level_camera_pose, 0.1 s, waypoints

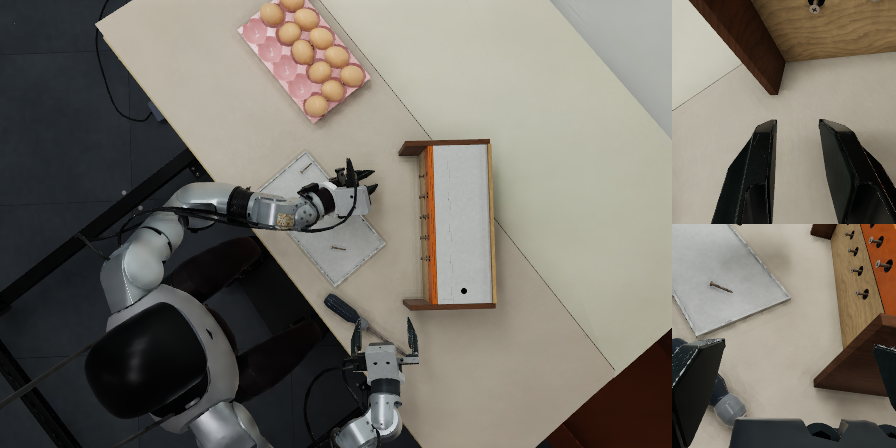R 85 1109 -136, 2 49 87, 99 -16 7, 82. L 66 1164 126, 79 47 40, 22 38 -90, 23. Camera 1221, 0 100 4, 100 0 0
R521777216502549587599484507082 L516791282579547540522538410023

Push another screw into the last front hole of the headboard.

L509792282575550543533529410024
